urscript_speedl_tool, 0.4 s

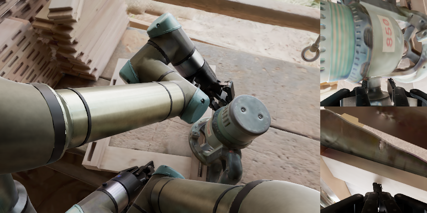R -88 728 230, 40 67 62, -91 39 17, 0. L 143 632 368, 55 77 -33, -73 63 24, 37. Camera 768, -7 85 52, 100 8 0

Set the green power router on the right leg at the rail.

speedl(in_tool([0.002, -0.001, 0.003, 0.00, 0.00, 0.00]), a=5) # right
rq_move(255) # right
speedl(in_tool([-0.006, -0.007, 0.004, 0.00, 0.00, 0.00]), a=5) # left
rq_move(254) # left
